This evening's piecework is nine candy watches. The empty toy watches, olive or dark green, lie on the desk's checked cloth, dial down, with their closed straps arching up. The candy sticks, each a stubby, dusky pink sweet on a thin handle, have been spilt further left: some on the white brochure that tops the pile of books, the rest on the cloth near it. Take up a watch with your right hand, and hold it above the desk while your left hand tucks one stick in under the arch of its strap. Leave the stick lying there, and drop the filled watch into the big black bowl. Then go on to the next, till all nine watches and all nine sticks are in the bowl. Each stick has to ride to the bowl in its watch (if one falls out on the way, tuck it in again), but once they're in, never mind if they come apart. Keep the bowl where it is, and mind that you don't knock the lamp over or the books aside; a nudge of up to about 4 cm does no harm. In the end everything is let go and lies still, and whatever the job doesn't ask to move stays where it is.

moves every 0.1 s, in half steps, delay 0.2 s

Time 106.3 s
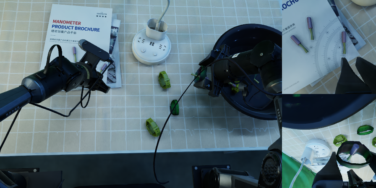C571 R562681322461589522468509406061 L480697322521591535585500447023

R632508524497536504490
R626520521495530505490
R620528520495524505490
R614542519495518507490
R610548520497514508490
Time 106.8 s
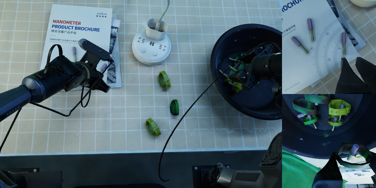C571 R591683328468590531444509418061 L480697322521591535585500447023

R606554520499510506490
R604554519499506504490
R592548517502504502490
R584542518504504501490
R561528511
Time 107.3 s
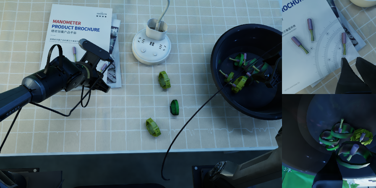C571 R611693332469590532438506422061 L480697322521591535585500447023

R543520508
R522510504
R510504502
hold
hold
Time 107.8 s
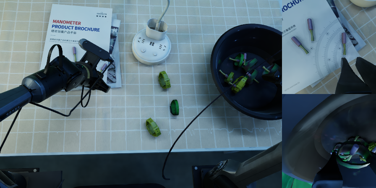C571 R622698335470589533437507423061 L480697322521591535585500447023

hold
hold
hold
hold
hold
hold
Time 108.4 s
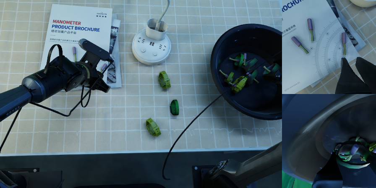C571 R622698335469589534437507423061 L480697322521591535585500447023

hold
R498500500500500500519 L504508509500498500500
R498500500500500500519 L509518516
R498500500500500500513 L514532525500496500500
L515542529500494500500
R496484497 L510538522
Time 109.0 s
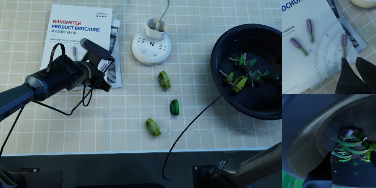C571 R622698335469589534436507423078 L481700324521591535585500448023

R492468497 L504530513
R455452480502494498500 L499516508
R421442463502488498500 L497506504
R384446446503478496500 L496506499
R363456438505472497500 L494508499
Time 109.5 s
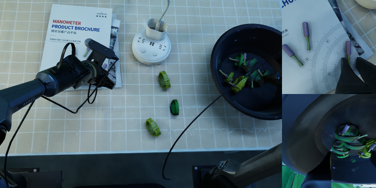C571 R618692332469589535438509422078 L483704327521591536586500449023

R355462435507466495500 L494508499498498502477
R355462435512464492500 L494508497498500502477
R357468435516460491500 L496506497498500502491
R357472437518458491500 L497506495
R357488435516450493500 L497490495
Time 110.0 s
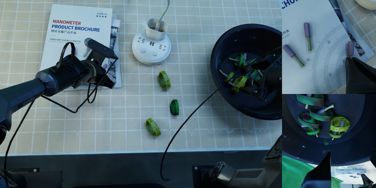C571 R592684320465588532455514412078 L483704328521591536586500450005

R357502437513446494500 L497476495
R359524436504440499500 L479458468495518505496
R363538436498436502500 L466442443492534509496
R369552437487432502500 L451444414493554507496
R375558438483428503500 L437462391491566506496
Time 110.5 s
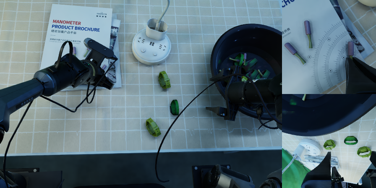C571 R561684306456587522492520402078 L481702325520592533584501446005

R381562441477428502500 L431474379491572502496
R385564442476428500500 L431476376494574497496
R402556449480438498500 L441478388500564490496
R415548462486446497500 L449480399504554487496
R438534474492462499500 L467484427504538489496
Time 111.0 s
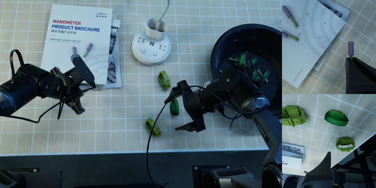C571 R534697291453586480546505411078 L466694303531594516548499412005

R456524484496474499500 L479486447504526491496
R475512493500486500500 L490490468501514492496
R488506500502494500500 L496492479501506494496
R493502503 L501494486
R495502503 L502494490
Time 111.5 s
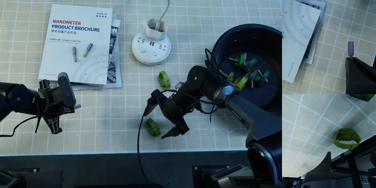C571 R526701286458585468561501421078 L461693295539591513533499406005

R495502503 L502494490
R497502504 L502494488
R497502504 L501496492
L501498494
L501500496
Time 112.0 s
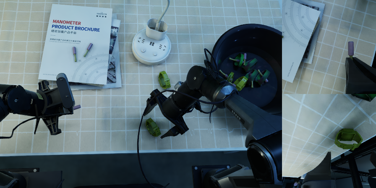C571 R525701287458585469561501421078 L461692294540591513533499406005

hold
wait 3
R498512498500502500500
R497526495500504500500
R499542494
R501554492
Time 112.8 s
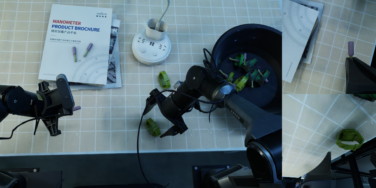C571 R525702288458585470561502421078 L461692294540591513533499405005

R501548492
R501538492
R503522492
R504512491
R504506491498500498494
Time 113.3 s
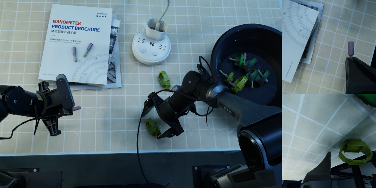C571 R524710288457585471560503420078 L461692294540591513533499405005

R504504491496500497494
R504504491
R506504491
R506504491
R505502493
